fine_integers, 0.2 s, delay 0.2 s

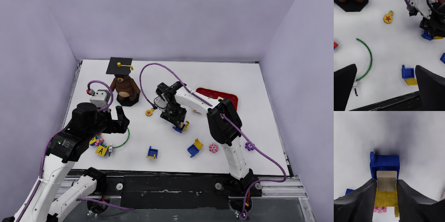R 298 -55 47, 1 0 -100, 88 -48 1, 27. L 208 205 251, 77 -32 -54, -22 -94 24, 87. Camera -172 12 949, 52 0 -86, -1 -100 0
29787,-5475,4696,26992,15932,120,2744,20802,20478,25082,25037,-1270,12830,8720

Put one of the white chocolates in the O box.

29746,-5214,3707,26971,15895,-166,1694,20808,20478,25097,25033,-1271,12836,8720
